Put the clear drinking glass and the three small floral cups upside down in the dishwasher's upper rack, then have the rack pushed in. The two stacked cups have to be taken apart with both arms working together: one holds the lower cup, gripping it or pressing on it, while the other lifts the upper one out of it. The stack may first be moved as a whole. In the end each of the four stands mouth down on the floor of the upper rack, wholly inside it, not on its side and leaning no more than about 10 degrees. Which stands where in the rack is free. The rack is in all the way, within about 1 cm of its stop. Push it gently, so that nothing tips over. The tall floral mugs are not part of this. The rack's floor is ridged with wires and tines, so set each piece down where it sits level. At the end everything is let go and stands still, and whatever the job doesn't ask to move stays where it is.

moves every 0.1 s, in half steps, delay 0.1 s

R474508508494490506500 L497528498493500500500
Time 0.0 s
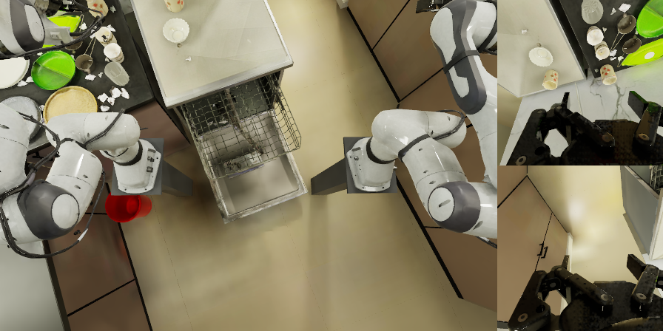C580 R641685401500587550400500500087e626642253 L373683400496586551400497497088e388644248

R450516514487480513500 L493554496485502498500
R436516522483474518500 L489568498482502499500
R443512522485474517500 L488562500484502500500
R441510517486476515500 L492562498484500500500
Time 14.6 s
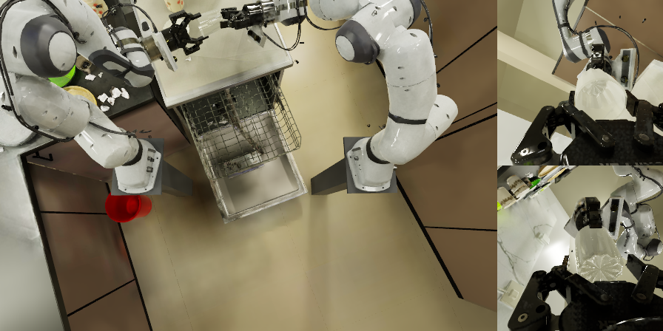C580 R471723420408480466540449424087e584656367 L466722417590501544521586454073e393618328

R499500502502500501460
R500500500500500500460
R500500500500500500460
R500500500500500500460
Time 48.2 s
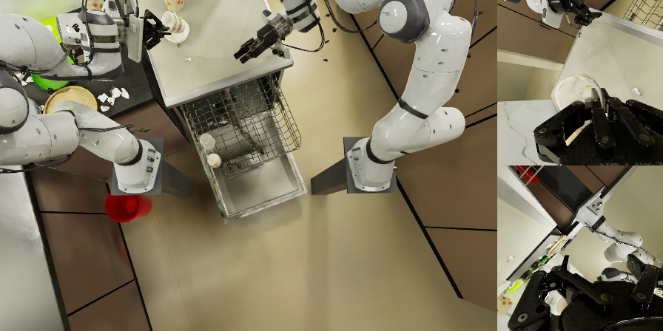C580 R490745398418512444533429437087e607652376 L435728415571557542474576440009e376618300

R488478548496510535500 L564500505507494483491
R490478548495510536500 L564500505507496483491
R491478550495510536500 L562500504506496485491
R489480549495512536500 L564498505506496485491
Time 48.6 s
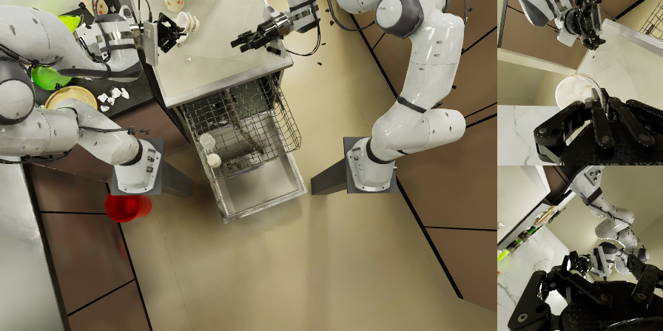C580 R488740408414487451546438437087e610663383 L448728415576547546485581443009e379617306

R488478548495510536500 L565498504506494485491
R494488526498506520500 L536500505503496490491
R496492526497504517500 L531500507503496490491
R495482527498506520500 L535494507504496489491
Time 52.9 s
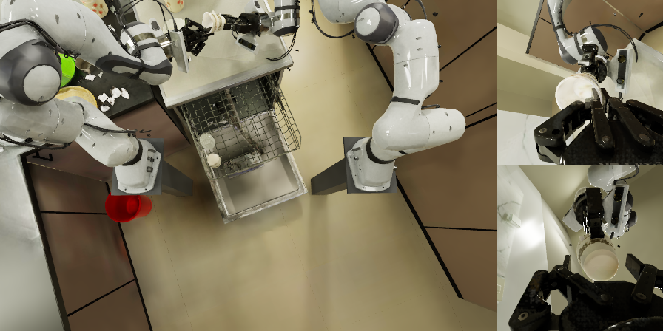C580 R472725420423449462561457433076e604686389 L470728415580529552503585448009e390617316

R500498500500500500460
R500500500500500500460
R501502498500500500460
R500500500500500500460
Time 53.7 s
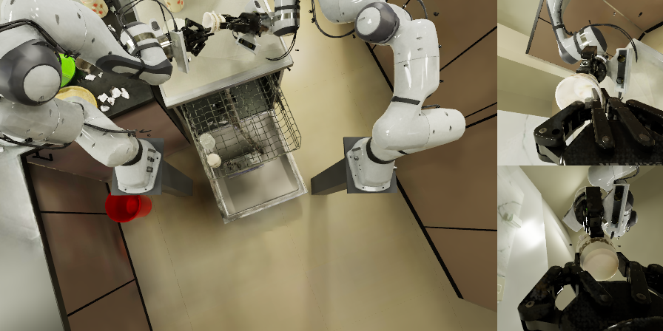C580 R472725420422450463560456433058e604686389 L470728415580529553503585448019e390617316

L498502496
L494500494
L491496492
L487494490
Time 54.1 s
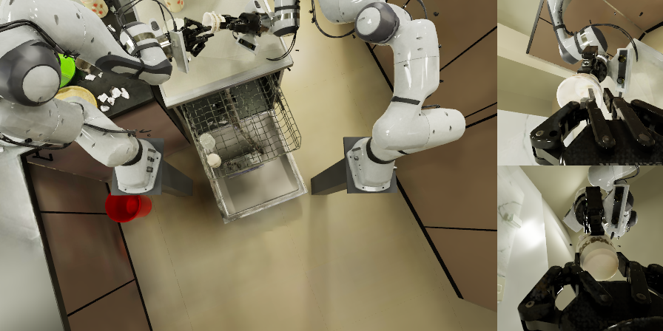C580 R472724420422449463561456433058e604686389 L469728414580529553503585448020e388617315

L485496491
L486496492
L491498495
L498500496
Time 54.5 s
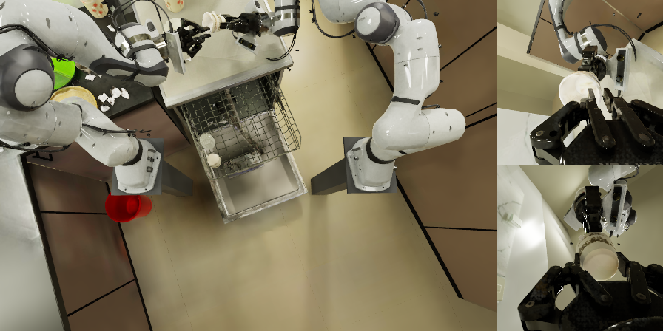C580 R472724420422449463561456433058e604686389 L467727413580529553503585448020e386616313

hold
hold
hold
L500502500500500500480
L500502500500500500480
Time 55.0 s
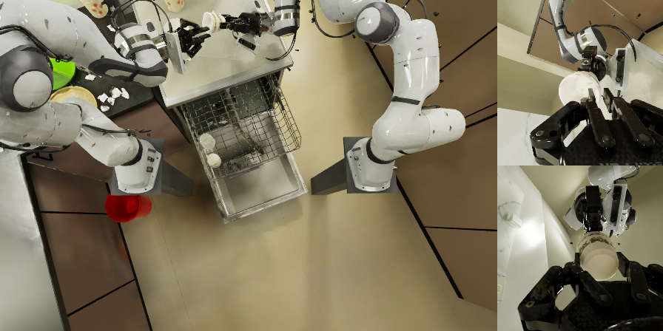C580 R472724420422449463561456433058e604686389 L467727413580529553503585448018e386616313

L500502500500500500483
L500500500500500500491
L500500500500500500495
L500500500500500500495
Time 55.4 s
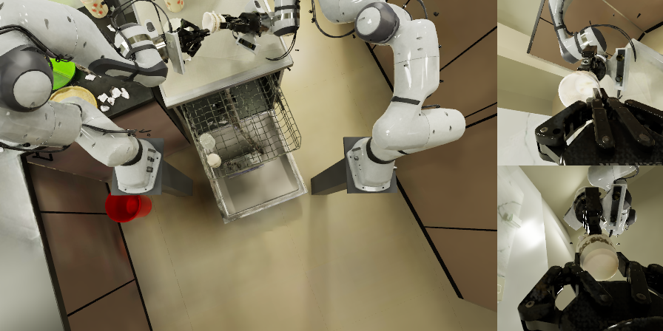C580 R472724420422449462561456434058e604686389 L467727413580529553503585448006e385617311

L488492493500500500495
L473484486
L462476482
L464472483
L467474485
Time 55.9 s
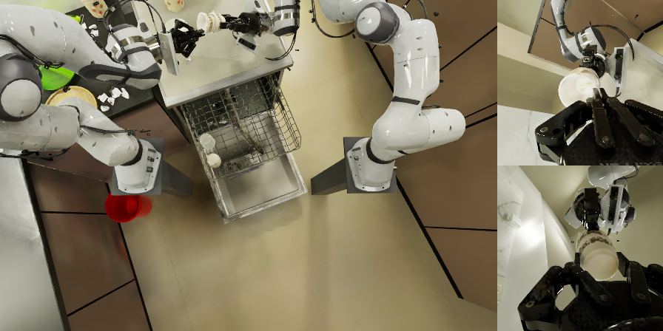C580 R472724420422449462561456434058e604686389 L461723410580529553503585448006e380617306

L467476485
R519518495501498491490 L478484490
R537534492503494483490 L493494496
R539534474505492473490
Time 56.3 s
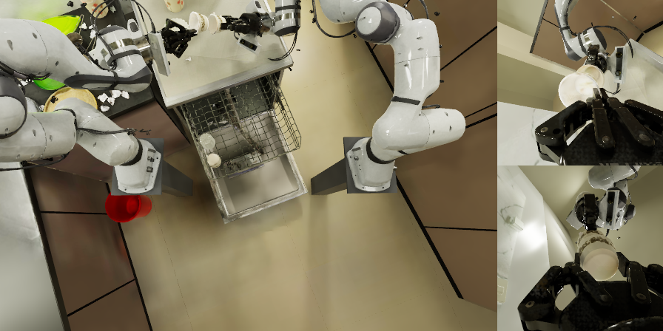C580 R476728419420454461559453434058e606682388 L456721408580529553503585448006e375618300

R523526458506490466490 L502498504
R509526442506488462490 L501496503
R511526446506488462490
R519530453505490464490
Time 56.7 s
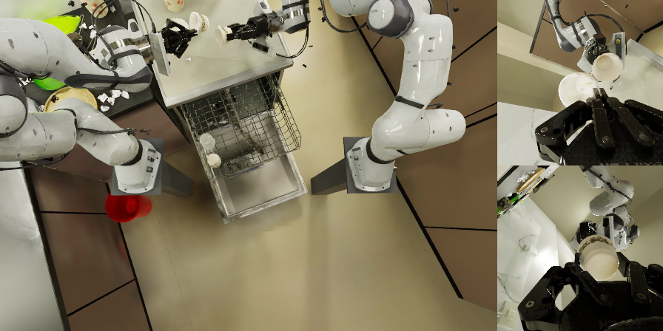C580 R480735409414481452549439437058e608666384 L457721408580529553503585448006e375618300

R518530450505488464490
R516528449506488462490
R515528451508488463490
R518528450508490463490 Le488502505
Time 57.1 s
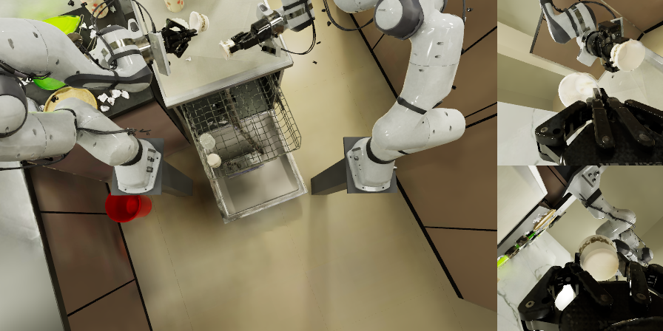C580 R483740400417504445538431438058e606655378 L457721408580529553503585448006e375618300

R520530451505488464490 Le488502505
R517530452505488464490
R517530452508488463490
R517534452510490464490
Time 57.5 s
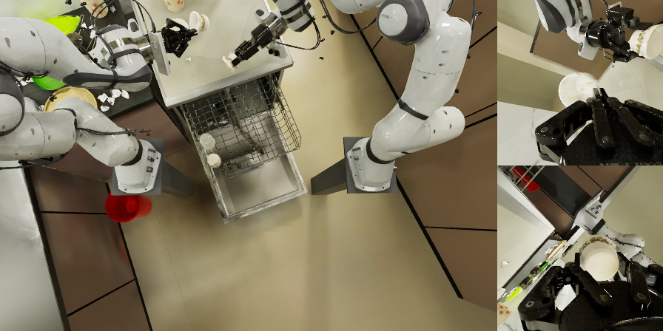C580 R487747388427531439521425437058e602646369 L457720408580529553503585448006e374618300

R516536449510488464490
R516542449510488464490
R513544450512488463490
R512544449513490466490
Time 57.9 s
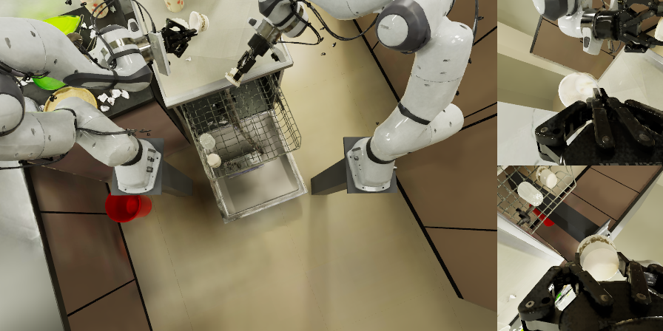C580 R490754378442551436509426433058e598641362 L457720408580529553503585448006e374618300

R511546451514490469490
R510552455515490471490
R507552457516490472490
R504552458519490476490
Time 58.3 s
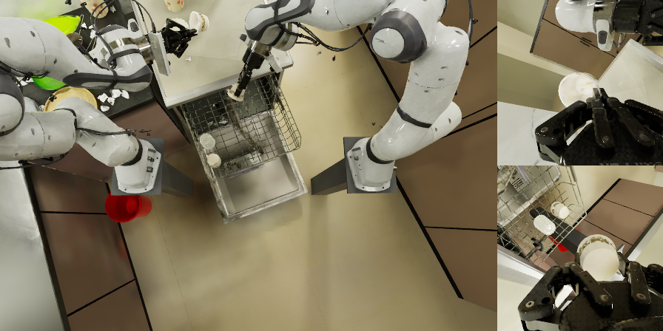C580 R491764368460568439498433426058e591640356 L457720408580529553503585448006e373618301

R501552459519490479490 Le488502505
R502556462518490481490 Le488502505
R500556465517490482490
R497558466518490485490
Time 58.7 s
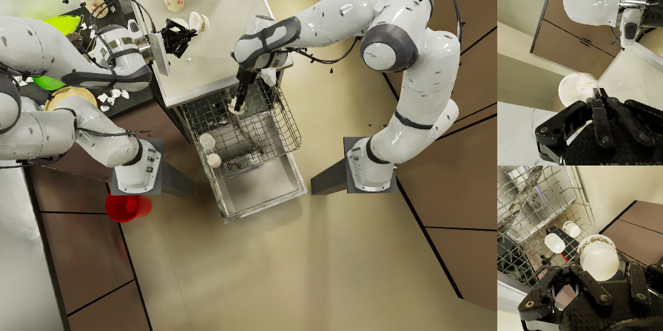C580 R491776358476582447496445417058e583642351 L457720408580529553503585448006e372619301

R494558466521490489490
R493560468522492490490
R493560468521492492490
R492560470520490493490
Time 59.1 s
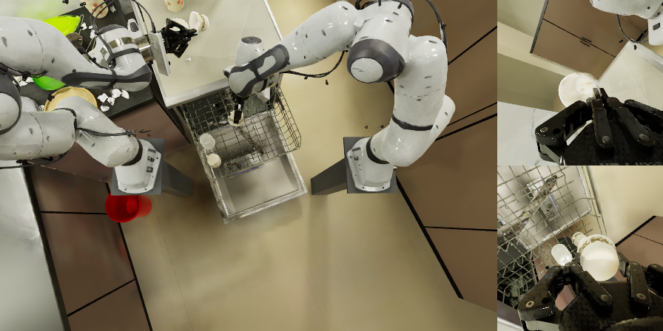C580 R490787351484589457498456410058e576645347 L457720408580529553503585448006e372619301

R490560473520490493490
R489560475520490493490
R488560472522490494490
R488560472522492494490
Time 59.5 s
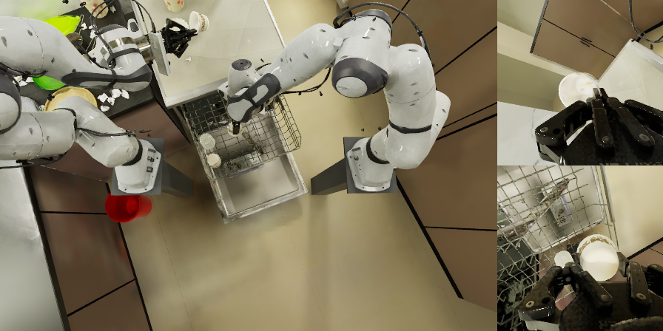C580 R488800344491595470503470405058e567651340 L457720408580529553503585448006e372619301

R488560472522492494490
R486558473522490494490 Le490502506
R486558476522490494490 Le488502505
R488560477519492495490e462546454
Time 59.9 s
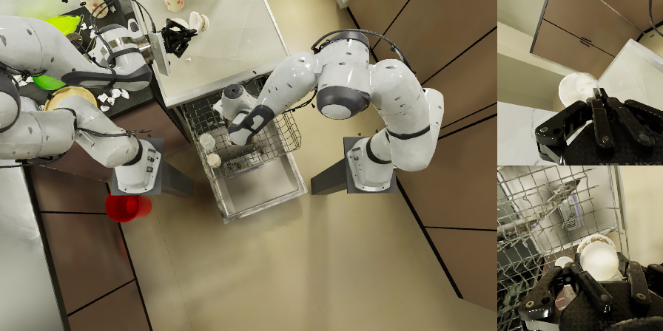C580 R486812337496599484509484402058e558659330 L457721408580529553503585448006e371619302

R489564479518492497490e465550456
R489566487515492497490
R491566488514494496490
R491566488509496496490
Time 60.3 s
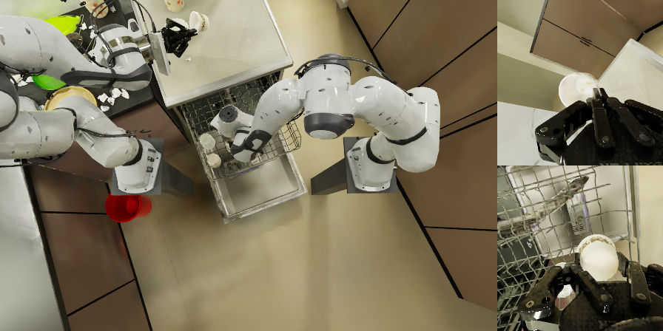C580 R484826332500600494514494401058e552670322 L457720408580529553503585448006e371619302

R491566495507496500490
R494538503
R495534504
R497532501
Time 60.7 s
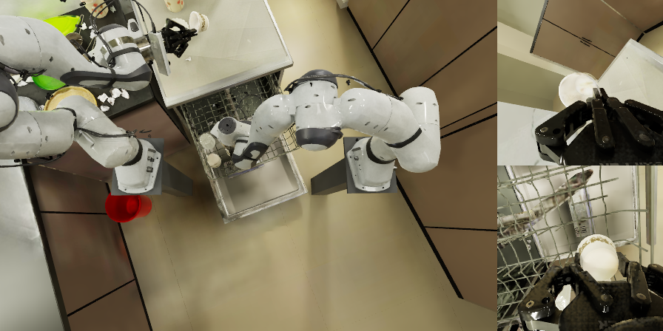C580 R484835331500600497515497401058e548680318 L457720408580529553503585448006e371619302

R497546501
R497530501
R496516500 Le488502505
R497514501 Le487502506
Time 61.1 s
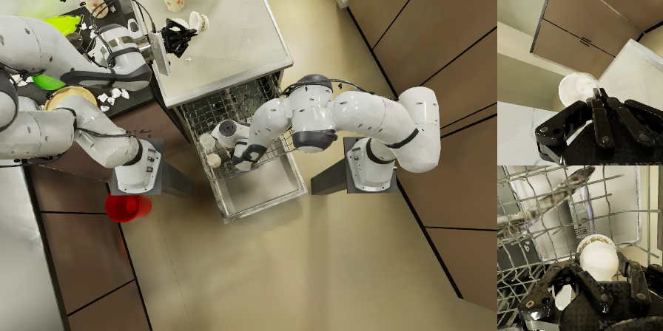C580 R484842331500600497515497401058e547686319 L457721408580529553503585448006e370619302

R500522500
R497522501
R496514500
R497512501
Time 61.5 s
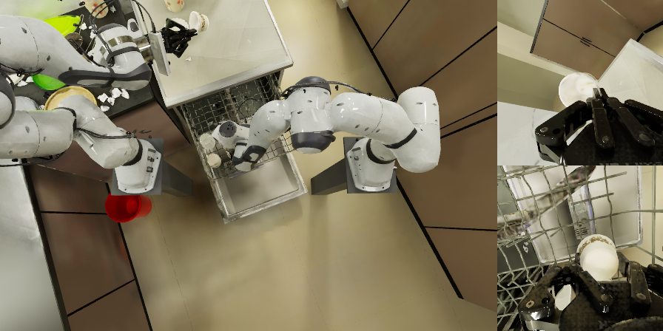C580 R484846331500600497515497401058e547689319 L457720408580529553503585448006e369619302

R499514502
R497516501
R497510501
R498504499
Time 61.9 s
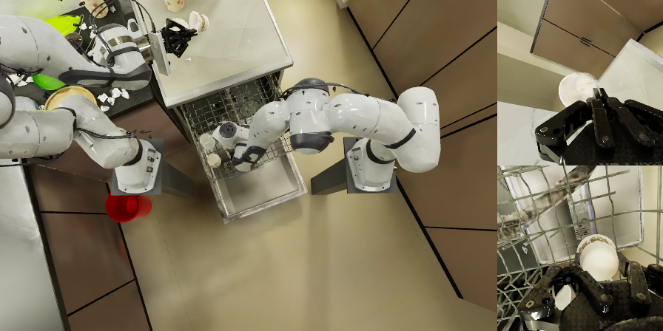C580 R484848331500600497515497401058e546690319 L457720408580529553503585448006e369619302

hold
hold
R496520502503500499490
R495536504
R497538505
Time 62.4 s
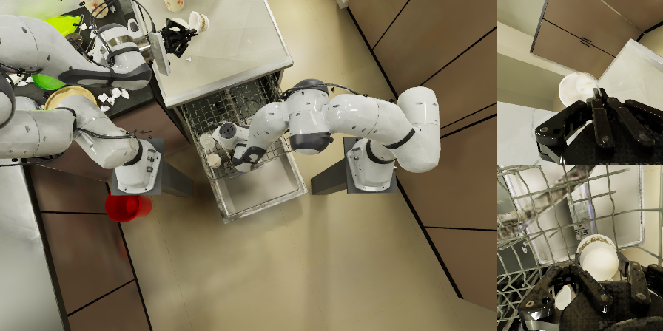C580 R483852331500600498515498401058e546693319 L457720408580529553503585448006e369619303

R498528503
R496518502
R497520501
R499520502
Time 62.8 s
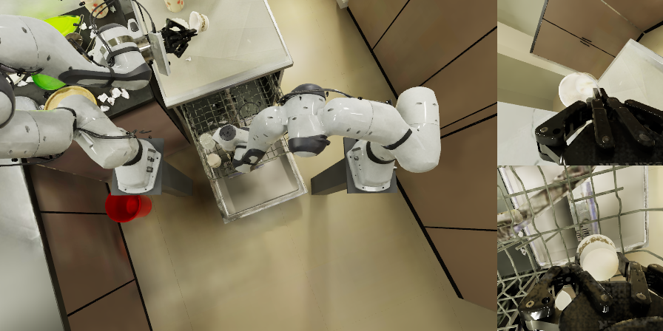C580 R483857331500600498515498401058e546699318 L457720408580529553503585448006e369619303

R499514502
R499508502
R499510502
R497514501
